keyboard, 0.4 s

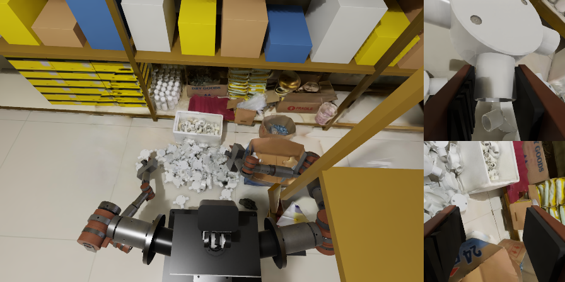R 135 1216 585, -20 63 76, 30 -70 65, 41. L -427 1467 619, -16 53 83, 78 -45 44, 23. Camera 1607, 2 88 47, 100 -2 0

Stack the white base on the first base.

L> a41 f47 s42 k5 q7 l1 x23
